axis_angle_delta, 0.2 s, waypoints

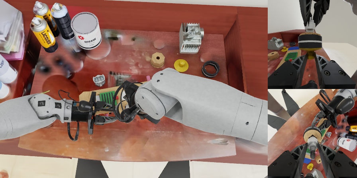R 344 8 226, 17 27 -95, 67 67 31, 31. L 341 51 147, 5 -98 -21, -100 -6 1, 22. Camera 103 -12 972, 38 2 -93, 6 -100 0

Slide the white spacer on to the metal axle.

right position: 0.0 0.1 -0.3; rotation: -0.96 0.06 0.28 0.1; gripper: 0.0
left position: 0.0 0.0 0.0; rotation: -0.30 0.37 0.88 0.1; gripper: 0.0
